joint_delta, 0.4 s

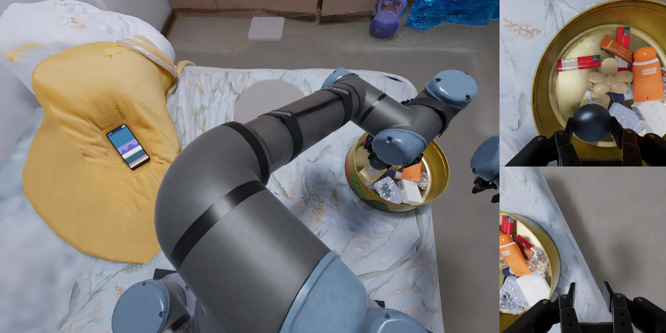R joints -113 -85 -121 -61 90 5, 345 -536 176, 5 -1 -100, -47 -88 -1, 43. L joints -131 -123 -81 -64 91 -13, 441 -303 138, 3 -1 -100, -47 -88 -1, 56. Camera 86 5 809, 41 10 -91, 11 -99 -6

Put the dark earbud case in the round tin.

R500500500500500500501 L494470484541502494516
